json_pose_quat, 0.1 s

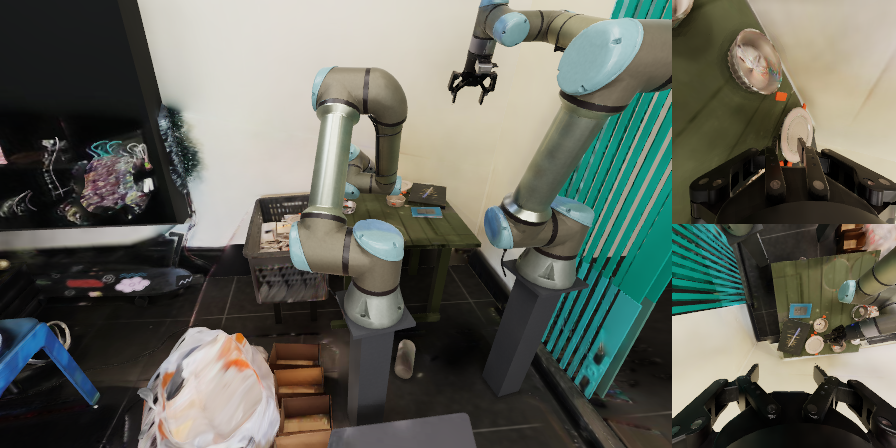R 460 -231 420, 30 -11 -95, 34 94 0, 88. L 639 -42 55, 33 -71 -62, 27 -56 78, 34. Camera -581 531 603, 84 -23 -49, -26 -96 0
{"right": {"position": [0.460, -0.231, 0.420], "rotation": [0.156, 0.171, 0.972, -0.027], "gripper": 0.088}, "left": {"position": [0.639, -0.042, 0.055], "rotation": [0.426, 0.878, 0.197, 0.093], "gripper": 0.034}}

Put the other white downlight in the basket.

{"right": {"rotation": [0.157, 0.171, 0.972, -0.027]}, "left": {"position": [0.642, -0.050, 0.045]}}
